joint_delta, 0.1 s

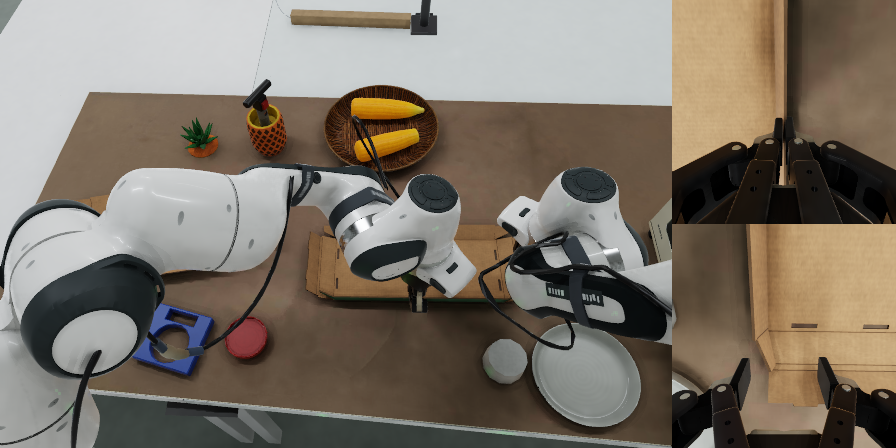R joints 12 -4 4 -147 -2 145 -74, 427 -246 40, 0 1 -100, 100 7 0, 60. L joints -1 26 -52 -118 24 131 22, 393 -43 37, -1 0 -100, -100 -5 1, 5. Camera -4 16 949, 52 10 -85, 10 -99 -6

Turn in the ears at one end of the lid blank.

R500491500501500491502499 L501491499490503509495495
